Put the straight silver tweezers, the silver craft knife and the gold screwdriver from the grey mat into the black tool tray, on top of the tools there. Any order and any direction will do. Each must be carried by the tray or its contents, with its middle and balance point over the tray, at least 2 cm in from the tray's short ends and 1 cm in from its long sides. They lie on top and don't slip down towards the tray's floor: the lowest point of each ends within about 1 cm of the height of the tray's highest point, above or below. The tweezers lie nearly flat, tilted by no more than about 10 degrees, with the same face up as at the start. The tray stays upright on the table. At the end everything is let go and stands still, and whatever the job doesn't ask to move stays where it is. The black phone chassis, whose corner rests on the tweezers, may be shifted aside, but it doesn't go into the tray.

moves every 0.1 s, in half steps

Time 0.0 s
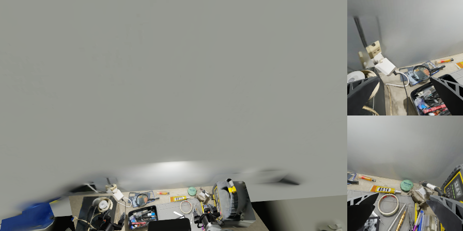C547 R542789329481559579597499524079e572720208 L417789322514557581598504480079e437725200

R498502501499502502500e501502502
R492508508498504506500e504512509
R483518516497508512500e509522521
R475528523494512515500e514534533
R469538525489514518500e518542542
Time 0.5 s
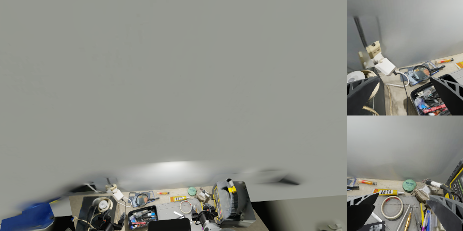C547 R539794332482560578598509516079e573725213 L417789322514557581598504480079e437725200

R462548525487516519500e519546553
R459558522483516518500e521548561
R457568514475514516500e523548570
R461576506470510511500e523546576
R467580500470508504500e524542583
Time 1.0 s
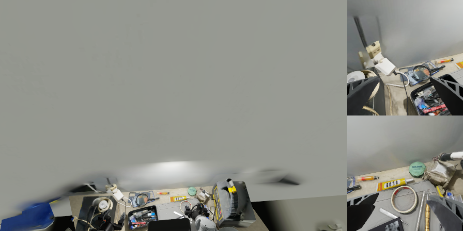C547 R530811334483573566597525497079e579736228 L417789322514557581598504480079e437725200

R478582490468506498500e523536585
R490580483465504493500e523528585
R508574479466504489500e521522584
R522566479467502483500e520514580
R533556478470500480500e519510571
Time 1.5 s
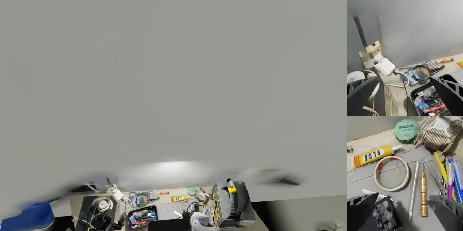C547 R531830327494592540598514485079e584742247 L417789322514557581598504480079e437725200

R536542482474500481500e517504562
R537532485479500484500e513500551
R534520490485498488500e511498536
R524512494490498491500e507498522
R510504501e501500511
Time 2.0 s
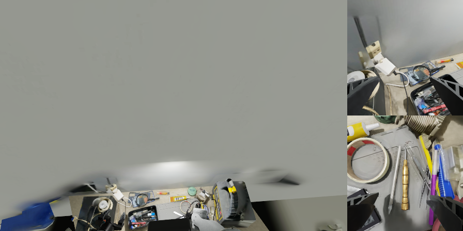C547 R538836324503597525599501484079e586742257 L417789322514557581598504480079e437725200

hold
hold
hold
hold
R502506501501500498460
R501512502501500498460
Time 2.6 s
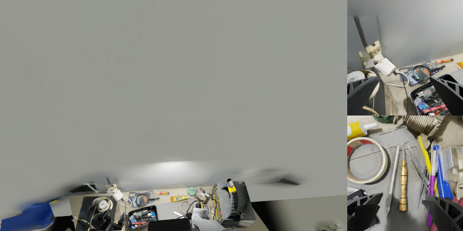C547 R538837324505597525599499484056e586742258 L417789322514557581598504480079e437725200

R499516504500500500460
R499516504501498502476
R499516504502498501488
R501516504
R498522506
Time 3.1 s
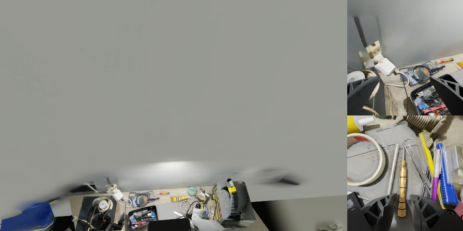C547 R539842325504596526599500485022e585743259 L417789322514557581598504480079e437725200

R499528504
R498522501
R498514501
R496506501500500500477
R498502499500500500477
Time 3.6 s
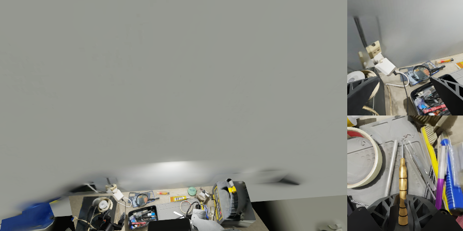C547 R539846325505597526599499485012e584744260 L417789322514557581598504480079e437725200

R498500501500500500488
R498500501500500500488
R498500501499500502488
R496484499
R498468499
R501442502
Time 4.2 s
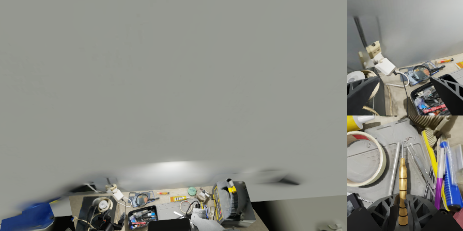C547 R538841325504597525599500485012e585743259 L417789322514557581598504480079e437725200

R503426503
R501452504
R501484502
hold
hold
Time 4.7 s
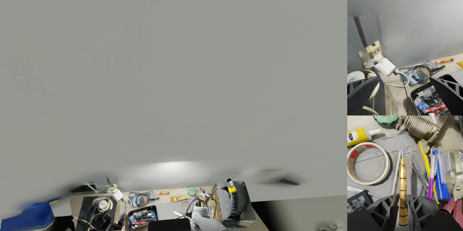C547 R538834325504597525599500485012e587742258 L417789322514557581598504480079e437725200

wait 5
R486496498502498501490
R470494496501496502490
R428486491500490508490
R399480492499486512490
R372476493500484515490
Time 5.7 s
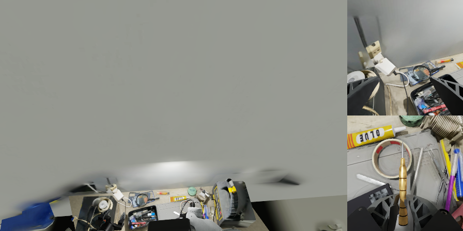C547 R524831324497597526600505492012e582745259 L417789322514557581598504480079e437725200

R363478493500482515490
R356482491500482516490
R359488494498482516490
R359492492498482516490
R359494494498482516490
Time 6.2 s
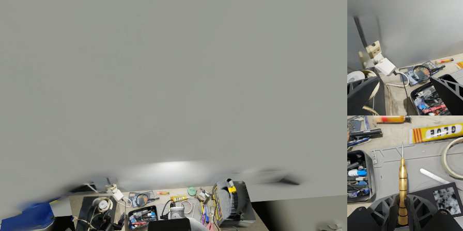C547 R490828322481596523598518507012e566751264 L417789322514557581598504480079e437725200

R358502490498480514490
R359504492498480514490
R370508491496482514490
R381510496497484512490
R416508497498490508490
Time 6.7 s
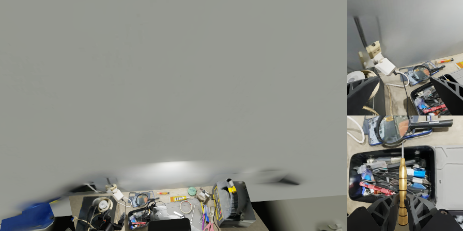C547 R460830319468593516593529521012e549753272 L417789322514557581598504480079e437725200

R445504498498492506490
R473502499
R489500501
R496498501
R496498499
R496498499
R496498499
R496498501
R496498501
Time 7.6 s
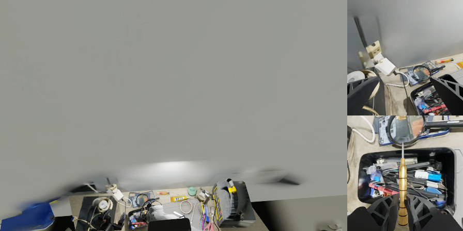C547 R455830319465593515592531523012e545752275 L417789322514557581598504480079e437725200

hold
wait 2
R493510494
R486518490
R490528491
R495532497500498500490
